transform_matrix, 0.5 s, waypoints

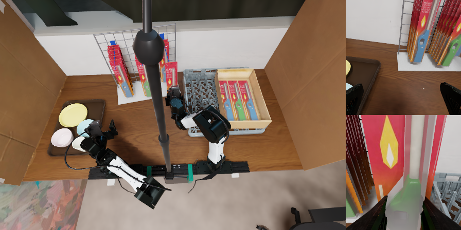R 430 -35 195, 99 9 -4, 9 -100 1, 36. L 223 337 200, 99 6 -13, 7 -99 12, 91. Camera -186 -19 976, 49 -1 -87, -4 -100 -1
right matrix: 0.038 0.093 0.995 0.430 0.017 -0.996 0.092 -0.035 0.999 0.014 -0.039 0.195; gripper: 0.036
left matrix: 0.125 0.073 0.989 0.223 0.129 -0.990 0.057 0.337 0.984 0.121 -0.133 0.200; gripper: 0.091

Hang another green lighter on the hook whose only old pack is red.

right matrix: -0.030 0.179 0.983 0.441 -0.005 -0.984 0.179 -0.024 1.000 0.000 0.031 0.182; gripper: 0.000
left matrix: 0.131 0.074 0.989 0.222 0.128 -0.990 0.057 0.337 0.983 0.119 -0.139 0.199
